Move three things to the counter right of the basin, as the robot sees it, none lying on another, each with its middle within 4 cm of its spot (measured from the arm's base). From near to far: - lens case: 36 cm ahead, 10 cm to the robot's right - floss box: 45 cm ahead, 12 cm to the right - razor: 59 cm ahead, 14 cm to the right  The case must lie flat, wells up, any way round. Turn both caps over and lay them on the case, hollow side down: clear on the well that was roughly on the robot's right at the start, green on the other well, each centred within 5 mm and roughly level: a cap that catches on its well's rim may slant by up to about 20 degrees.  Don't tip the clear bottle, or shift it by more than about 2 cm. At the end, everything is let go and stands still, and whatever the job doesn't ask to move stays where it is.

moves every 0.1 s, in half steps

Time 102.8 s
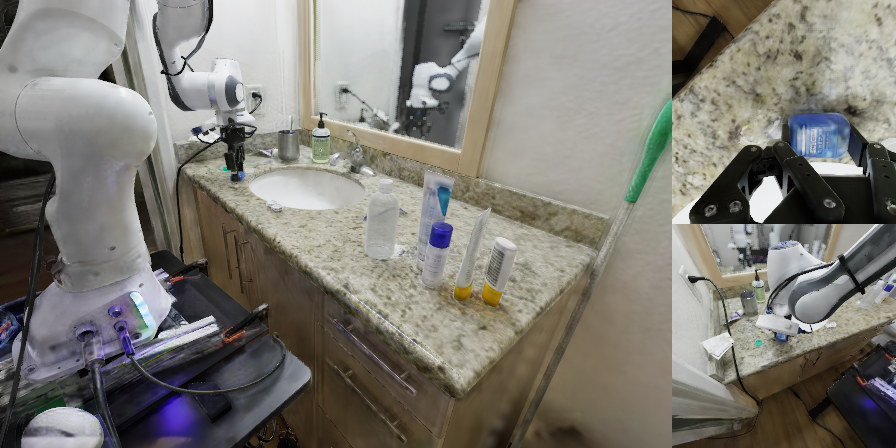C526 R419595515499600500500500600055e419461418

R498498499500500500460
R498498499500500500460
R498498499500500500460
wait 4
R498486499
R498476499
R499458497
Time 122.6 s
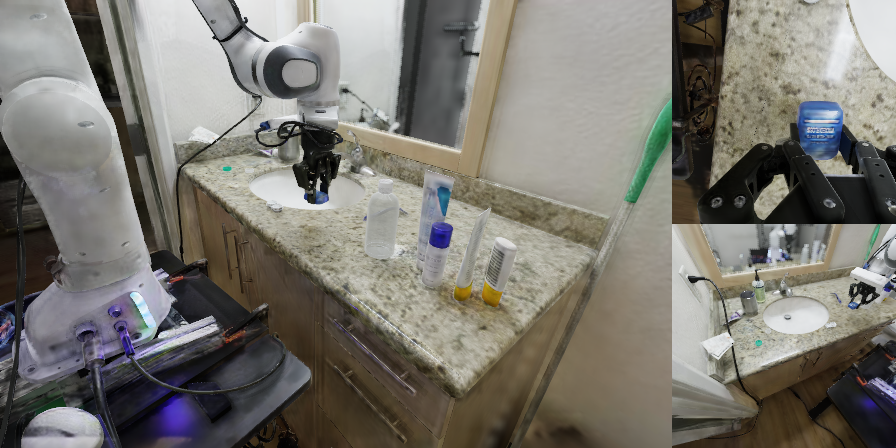C526 R490578433499600501561500579041e418441373

R611528477498558496490
R604540480498556496490
R595548483495550497490
R579548489495542497490
R562550500496528495490
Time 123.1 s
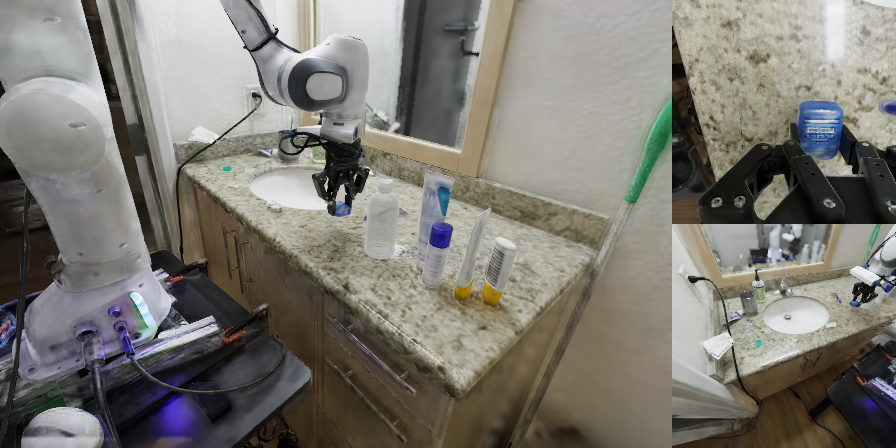C526 R504583427498600502585501553041e428444377

R549550506496518495490
R539546506496512495490
R534538506496508495490
R533534508496506495490
R532530506497504493490
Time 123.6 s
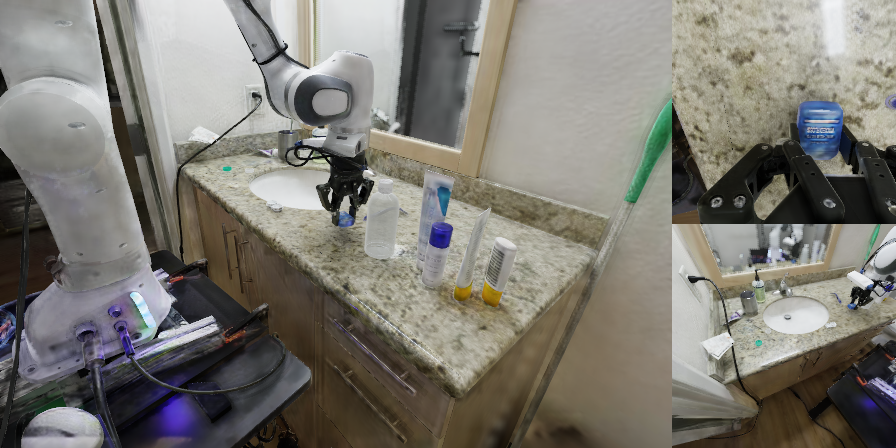C526 R506590427497600501587502548041e433446380

R531528508497504493490
R529524507497502493490
R527524506496502495490
R527524506496502495490
R529522507497502493490
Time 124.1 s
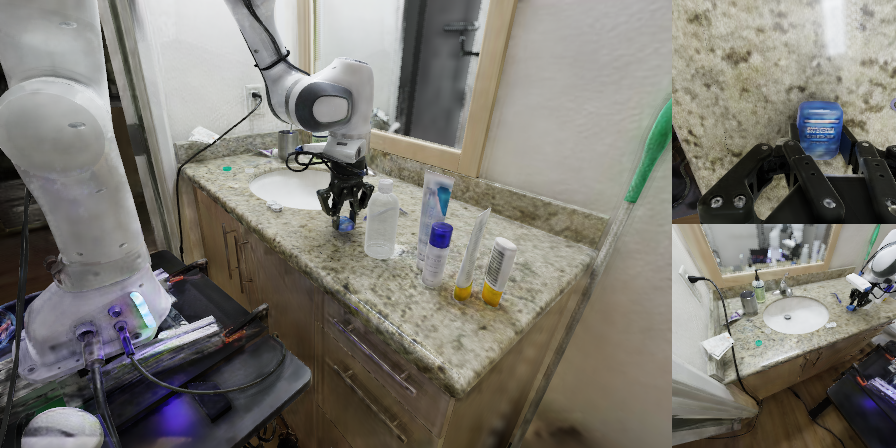C526 R506592427497600501588502548041e435446381

R529518507497502493490
R527514506497502493538
R527512506496502495538
R527510506496502495538
R527510506496502495531
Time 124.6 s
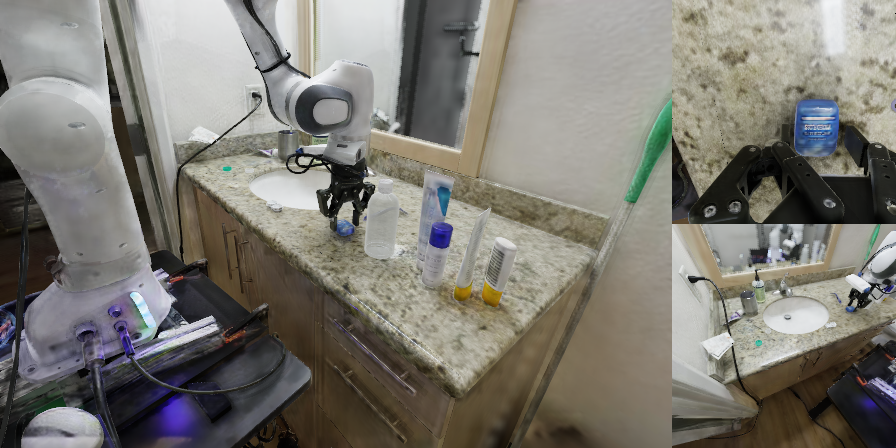C526 R506593427498600501588501548061e436447382

R526510505496502495522
R526510505496502495513
R523510505
R518508505
R517508507
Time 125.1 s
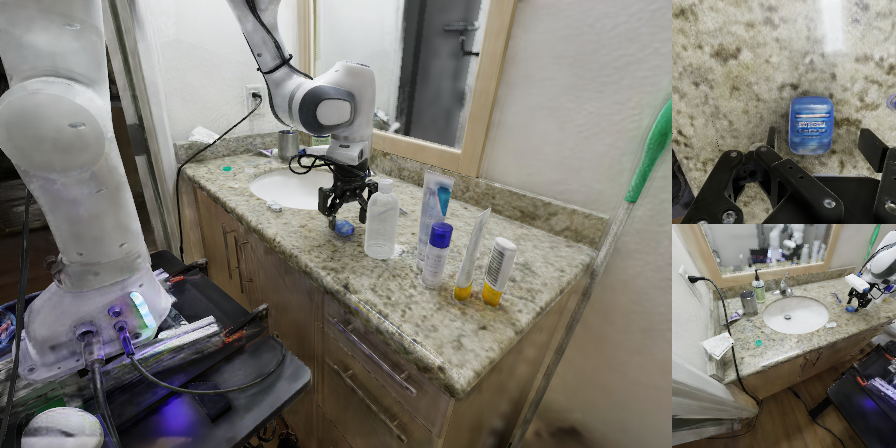C526 R508593427499600500588501548079e437447382

R513506506
R511506505
R509504504
R509504504
R509504504
R508504505
R508504505
R507504504
R507504504
R507504504
R507504504
R507504504
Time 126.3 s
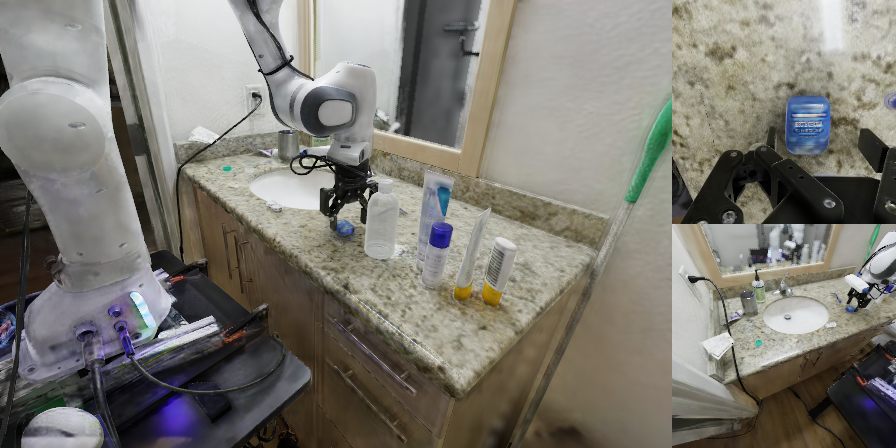C526 R509594427499600500588501547079e437448383

R507504504
R505504503
R503502502
hold
hold
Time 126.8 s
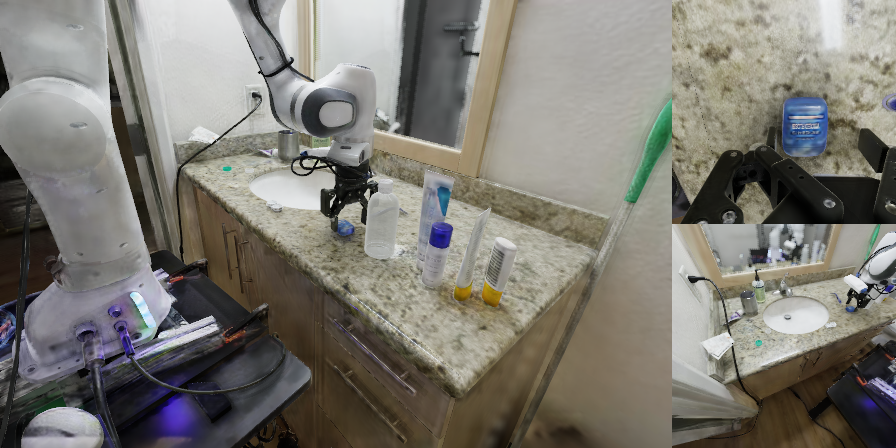C526 R510594428500600500588500547079e438448383

hold
R502476501
R500454500
R490430505500498500483
R471410507499498502483
R446412517499496502486
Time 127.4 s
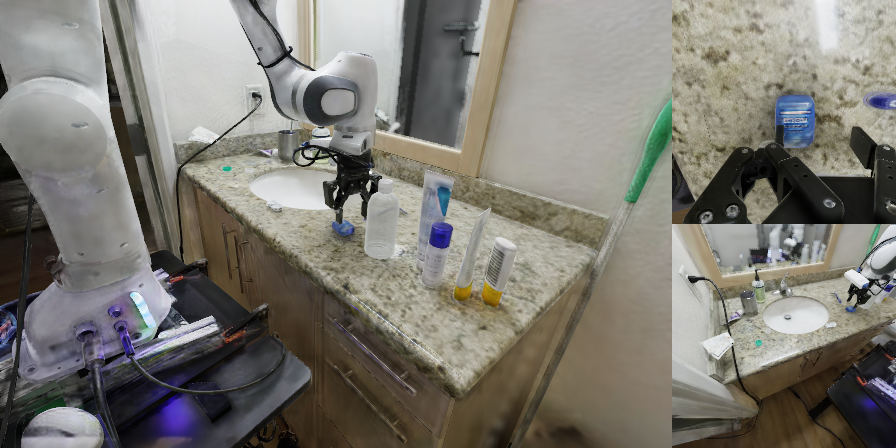C526 R511589430501600500588499548066e435447382

R425422527
R409444533499494502500
R396462535499494502500
R393478532499494502500
R394484531
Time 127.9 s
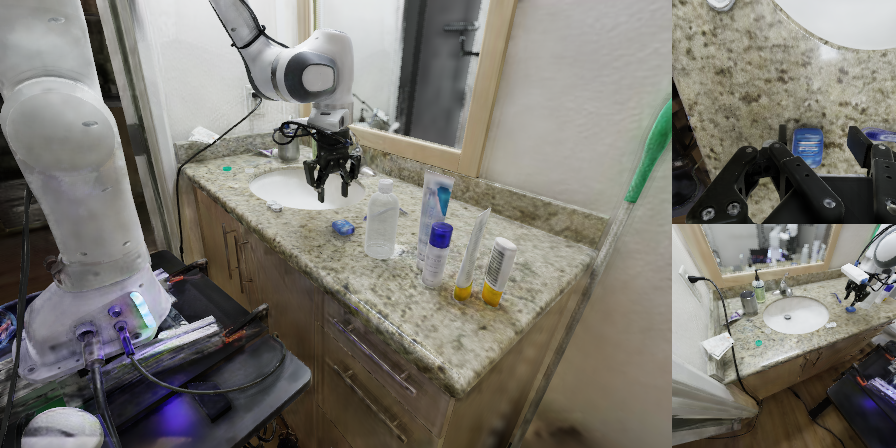C526 R497580440501600501586499551061e425443378

R395488529498496503500
R399488530499496502500
R399490530499496502500
R401490531499496502500
R400490532499496502500
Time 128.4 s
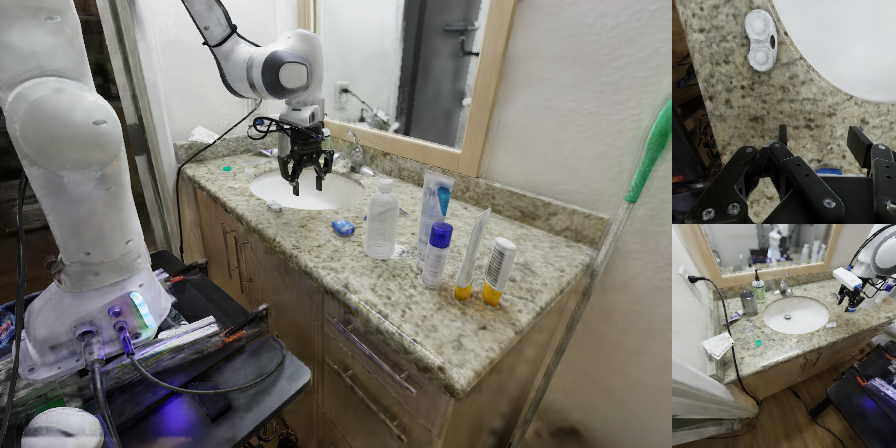C526 R481580449501600500584499554061e420442378

R402492534
R404496533499496502500
R413500527
R430500516
R443506510501498503500
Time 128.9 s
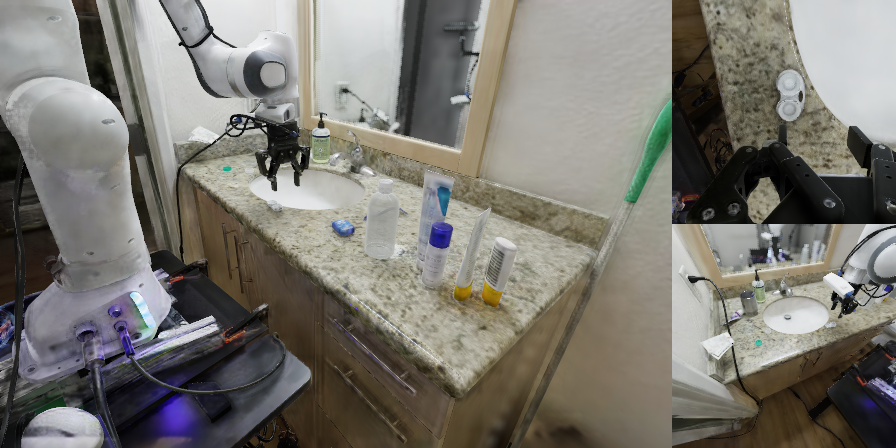C526 R467581457501600499583500556061e417442379

R455512506
R461516505
R465518506
R471518505
R478520500
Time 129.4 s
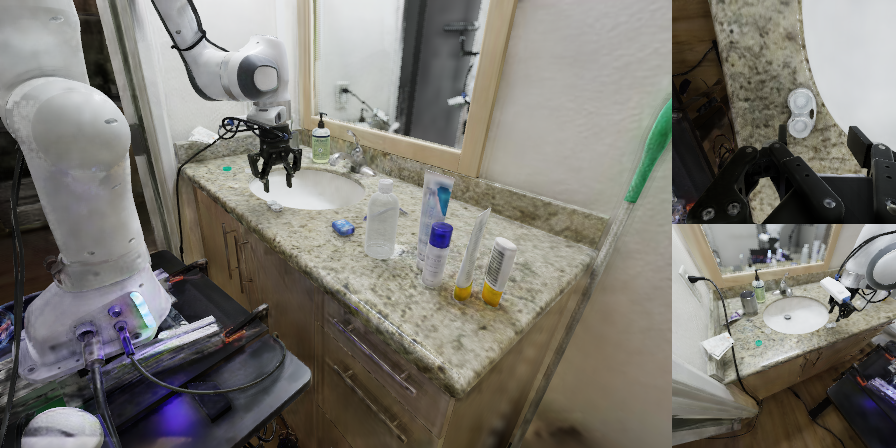C526 R462583459501600499582500557061e417442380

R485522497502500501500
R489522495
R489524495
R489522495
R492516495
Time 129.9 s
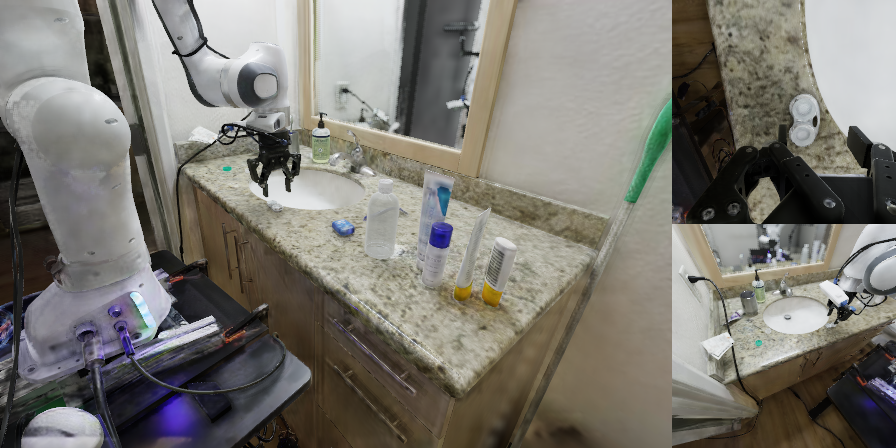C526 R461586459500600500582500557061e418443382

R492510495
R492504495
R493502493
R493502493
R493502493
R493502493
R493502493
R494500494
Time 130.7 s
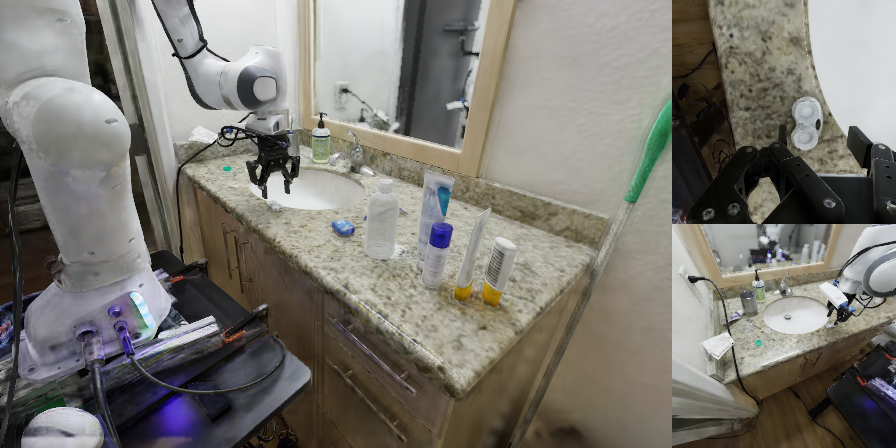C526 R461587459500600500582500557061e419443383

R496498495
R501496496
R503496495
R503496495
R503496495
R503496495
R503496495
R502496497
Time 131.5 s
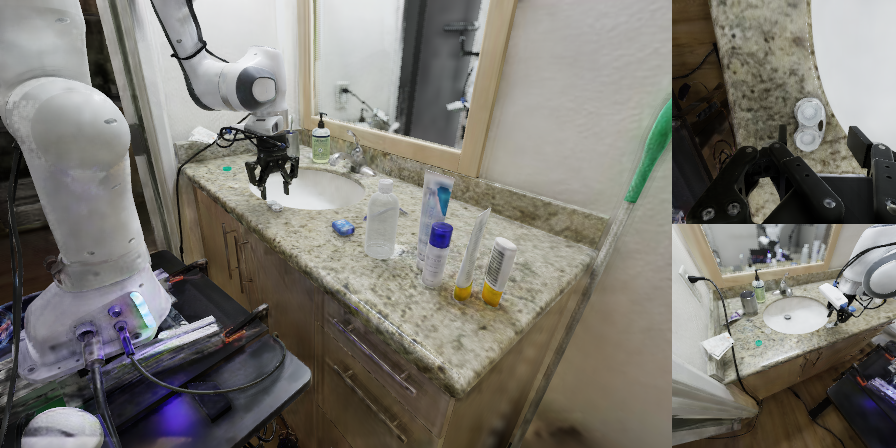C526 R460588459500600500582500557061e419443383

R502496497
R501494498
R501494498
R499494497
R499506497
R498516496500498500500
R498522496
R499526497
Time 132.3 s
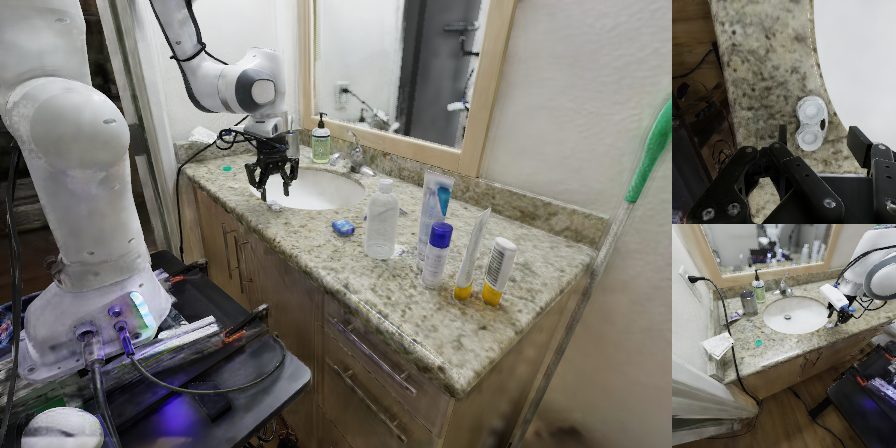C526 R460589458501600500582499557061e419443383

R500528500
R500530500
R501524503
R501524503
R501522503
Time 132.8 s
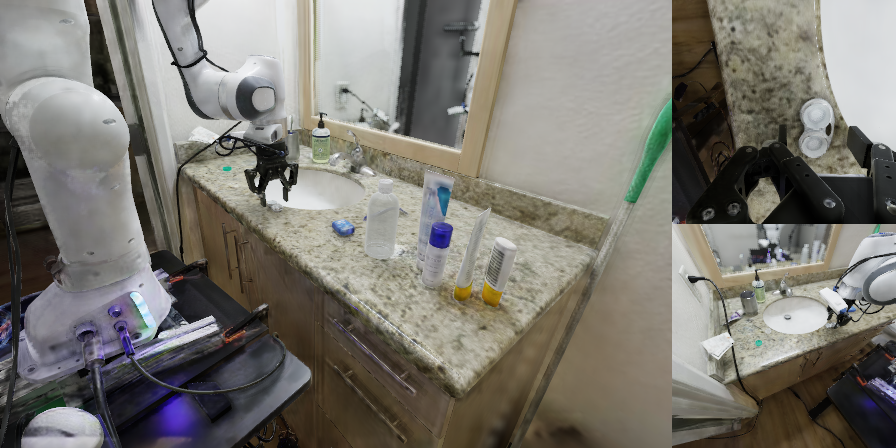C526 R460592457500600500582499557061e421444385

R503518502
R503514502
R503510502
R503508502
R503508502
